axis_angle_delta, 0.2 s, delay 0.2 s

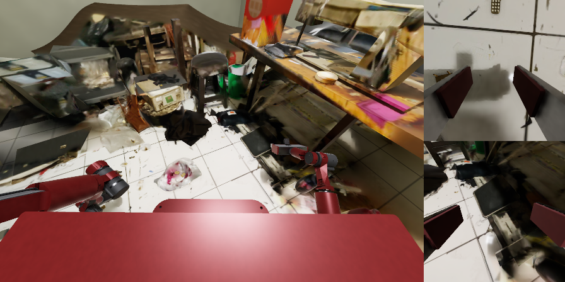R 628 -428 322, 73 -1 -68, 0 -100 1, 92. L 381 657 56, 34 16 -93, 49 -87 3, 51. Base. Camera 96 -1 1050, 61 0 -79, 1 -100 1

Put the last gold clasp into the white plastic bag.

right rotation: 0.93 -0.06 0.37 0.1
left position: -4.9 7.3 -0.3; rotation: 0.23 -0.04 0.97 7.1; gripper: 5.2
base: 0.0 0.0 0.3
